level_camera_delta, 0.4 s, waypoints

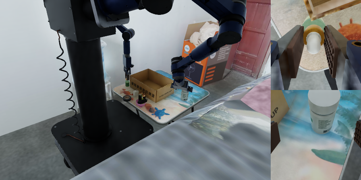R 312 660 1066, 29 67 68, 92 1 -40, 73. L -64 691 1300, -1 100 -2, 34 -1 -94, 20. Camera 786, 0 53 85, 100 0 0

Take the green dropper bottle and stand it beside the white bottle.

R449449512500498500497 L503409498501496499489
